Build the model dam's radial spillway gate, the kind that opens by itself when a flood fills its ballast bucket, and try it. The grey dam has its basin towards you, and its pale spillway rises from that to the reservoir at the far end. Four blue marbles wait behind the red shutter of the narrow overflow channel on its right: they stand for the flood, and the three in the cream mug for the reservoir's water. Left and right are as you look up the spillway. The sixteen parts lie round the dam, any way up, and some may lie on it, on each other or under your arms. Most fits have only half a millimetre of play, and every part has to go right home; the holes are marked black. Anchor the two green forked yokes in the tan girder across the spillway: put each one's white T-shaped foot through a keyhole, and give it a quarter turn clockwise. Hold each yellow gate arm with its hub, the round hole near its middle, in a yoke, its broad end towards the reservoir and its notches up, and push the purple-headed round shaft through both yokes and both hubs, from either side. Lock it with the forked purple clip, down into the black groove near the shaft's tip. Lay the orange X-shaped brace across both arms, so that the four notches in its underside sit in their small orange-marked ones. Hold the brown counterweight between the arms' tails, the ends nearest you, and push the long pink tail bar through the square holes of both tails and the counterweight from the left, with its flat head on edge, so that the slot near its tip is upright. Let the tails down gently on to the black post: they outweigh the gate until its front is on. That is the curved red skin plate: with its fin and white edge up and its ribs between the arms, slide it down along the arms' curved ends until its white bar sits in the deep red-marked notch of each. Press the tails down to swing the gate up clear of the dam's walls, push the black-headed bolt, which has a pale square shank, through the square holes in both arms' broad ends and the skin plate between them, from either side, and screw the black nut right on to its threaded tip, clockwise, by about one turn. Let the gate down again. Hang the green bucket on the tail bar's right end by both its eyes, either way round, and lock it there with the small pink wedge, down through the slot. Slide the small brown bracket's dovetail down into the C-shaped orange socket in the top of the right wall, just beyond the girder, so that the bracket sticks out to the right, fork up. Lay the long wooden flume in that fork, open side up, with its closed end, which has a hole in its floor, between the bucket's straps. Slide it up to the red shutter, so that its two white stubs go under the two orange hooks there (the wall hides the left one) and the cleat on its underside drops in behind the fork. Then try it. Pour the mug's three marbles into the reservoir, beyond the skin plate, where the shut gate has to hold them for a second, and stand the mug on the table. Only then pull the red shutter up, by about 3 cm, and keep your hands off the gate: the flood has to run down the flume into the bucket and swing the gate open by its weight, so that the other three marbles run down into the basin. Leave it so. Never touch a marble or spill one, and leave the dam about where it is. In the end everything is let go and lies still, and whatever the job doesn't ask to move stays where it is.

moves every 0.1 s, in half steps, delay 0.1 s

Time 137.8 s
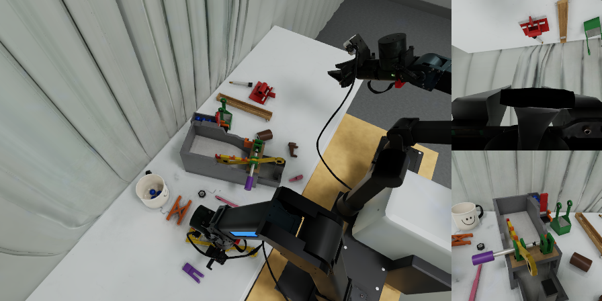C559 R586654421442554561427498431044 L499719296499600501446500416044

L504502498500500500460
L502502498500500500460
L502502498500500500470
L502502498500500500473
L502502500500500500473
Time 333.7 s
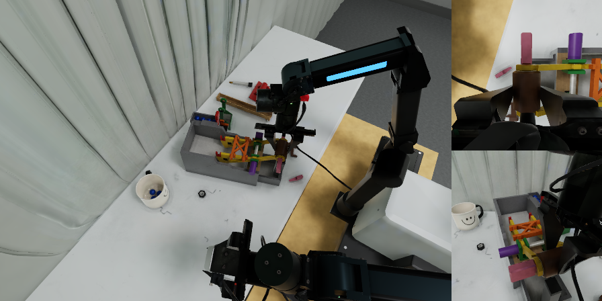C559 R543681361502596474403508523038 L490651277416550522481510402042

L504502480488494499500
L501502486494496499500
L501502488496496498500
L501502490
L501502492
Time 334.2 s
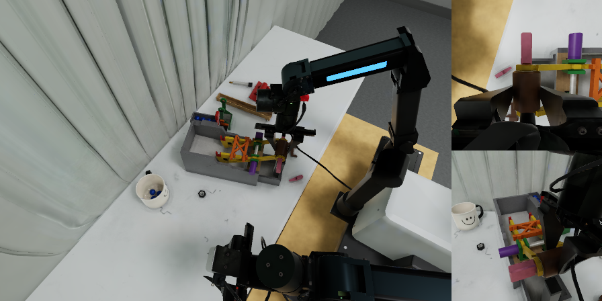C559 R543681361502596474403508523038 L490651274416551517481502402042

L501502492
L501502490
L501502490
L501502492
L501502490
L501502490
L503502492
L501502492
L501502490
L501502490
L501502492
L501502492
L501502490
L501502490
L501502492
L501502492
L501502490
L501502490
L503502492
R500504500502500504490 L501500492
R502506502503500510490 L501502490
R502510502505500516490 L501502490
R500510500506500522490 L501502492
R500508498506500518490 L501502492
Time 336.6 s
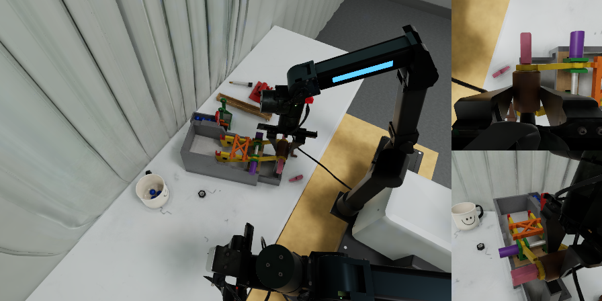C559 R544683361497597475403503523038 L490651274416551517481502402042

R498508500504502518490 L503502490
R498510498504502520490 L503502490
R498508498504502518490 L501502492
R496508498506502518490 L501502492
R498512498506500520490 L501502490
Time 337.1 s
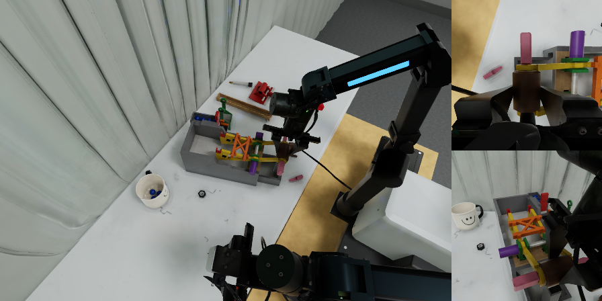C559 R545686361482596479404487523038 L490651274416551517481502402042

R498510498504500518490 L501502490
R496508500504500518490 L501502492
R498508498504500520490 L501502492
R496508498504500520490 L501502490
R496508498506500520490 L501502490
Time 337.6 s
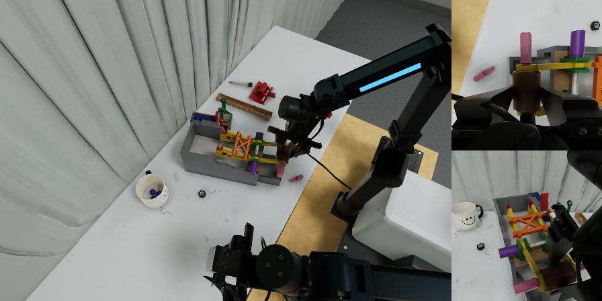C559 R545689361470594482406474523038 L490651274416551517481502402042

R496510500506500520490 L501502492
R496508500504500518490 L501502492
R496506500503500516490 L501502490
R496506500503500516490 L501502490
R496506500503500510490 L501502492
